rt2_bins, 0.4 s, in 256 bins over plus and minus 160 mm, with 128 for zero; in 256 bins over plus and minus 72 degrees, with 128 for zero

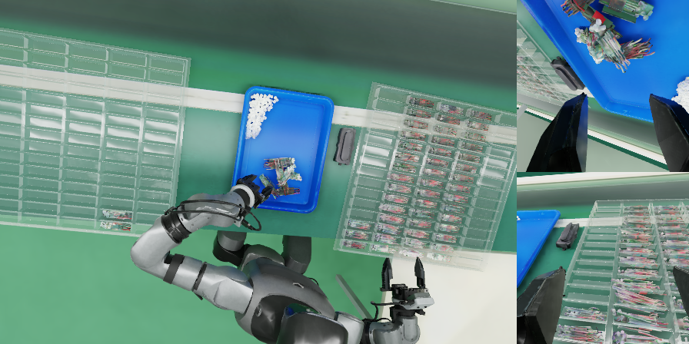R 167 -285 172, 90 35 -27, 34 -94 -7, 80. L 217 134 128, 38 -46 -80, 18 89 -43, 44. Camera 341 302 991, -12 -17 -98, 39 -91 11

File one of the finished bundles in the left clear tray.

0 128 128 128 128 128 128 0 138 98 116 151 134 102 134
